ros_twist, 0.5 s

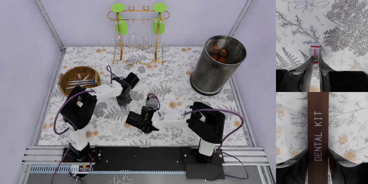R 198 -41 24, 70 -13 -70, -16 -99 3, 35. L 287 108 17, 30 13 -95, 32 -95 -3, 10. Camera -171 14 943, 50 1 -86, 1 -100 -1

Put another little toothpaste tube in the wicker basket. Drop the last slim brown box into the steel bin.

right_twist: {linear: {x: 0.043, y: 0.056, z: 0.104}, angular: {x: -0.19, y: 0.66, z: 0.94}}
right_gripper: {position: 0.024}
left_twist: {linear: {x: 0.068, y: 0.199, z: 0.113}, angular: {x: -0.05, y: -0.20, z: 0.50}}
left_gripper: {position: 0.006}
